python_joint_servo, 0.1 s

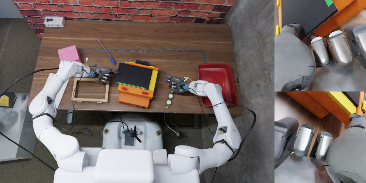R joints -40 -61 -22 -93 101 -59 -21, 534 -212 92, 37 91 -18, 6 17 98, 61, tips -26 -121 250, -25 -196 252, -3 -137 150, 18 -140 143, 34 -152 127. L joints 1 51 66 -76 -86 62 -1, 558 100 104, -4 -100 -8, -4 8 -100, 24, tips -44 149 236, -44 181 236, -19 146 142, 0 150 132, 19 159 122. Camera 29 -29 1306, 32 0 -95, 3 -100 1
right.servo_j([-0.695, -1.066, -0.380, -1.621, 1.761, -1.022, -0.369])
right.gripper.move(0.061)
right.move_thumb(-0.026, -0.121, 0.250)
right.move_index(-0.025, -0.196, 0.252)
right.move_middle(-0.003, -0.137, 0.150)
right.move_ring(0.018, -0.140, 0.143)
right.move_little(0.034, -0.152, 0.127)
left.servo_j([0.013, 0.889, 1.148, -1.326, -1.494, 1.075, -0.015])
left.gripper.move(0.024)
left.move_thumb(-0.044, 0.149, 0.236)
left.move_index(-0.044, 0.181, 0.236)
left.move_middle(-0.019, 0.146, 0.142)
left.move_ring(0.000, 0.150, 0.132)
left.move_little(0.019, 0.159, 0.122)

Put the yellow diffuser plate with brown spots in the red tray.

right.gripper.move(0.062)
right.move_thumb(-0.026, -0.122, 0.250)
left.servo_j([0.004, 0.874, 1.155, -1.311, -1.481, 1.077, -0.028])
left.gripper.move(0.000)
left.move_thumb(-0.039, 0.158, 0.232)
left.move_index(-0.040, 0.170, 0.232)
